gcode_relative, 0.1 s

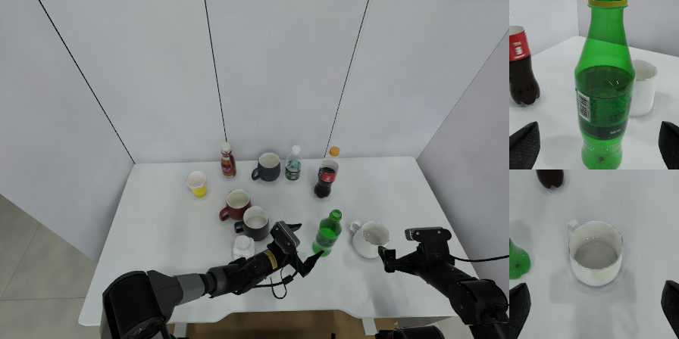R 187 -297 195, 69 4 -72, 5 -100 0, 98. L 236 -72 154, 50 -82 -28, -85 -52 0, 88. Camera -63 68 844, 63 0 -78, -2 -100 -2

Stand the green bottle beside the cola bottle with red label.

T1 G91 G1 X-0.3 Y-0.1 Z-0.3 A0.0 B0.0 C0.0 S99.8
T2 G91 G1 X0.4 Y0.1 Z0.1 A-0.1 B0.1 C0.1 S88.2
